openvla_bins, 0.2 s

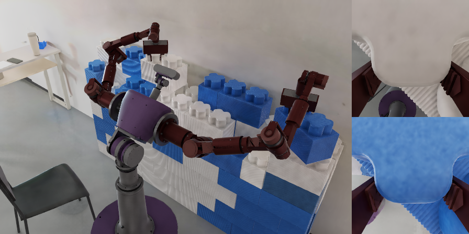R 611 -18 1576, 19 54 82, 90 24 -37, 55. L -138 -399 2129, -5 51 86, 100 -4 8, 55. Base. Camera 2030, 0 -83 -56

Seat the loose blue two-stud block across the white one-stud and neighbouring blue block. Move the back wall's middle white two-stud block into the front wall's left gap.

94 141 111 129 92 106 43 104 145 104 128 128 129 38 128 128 128
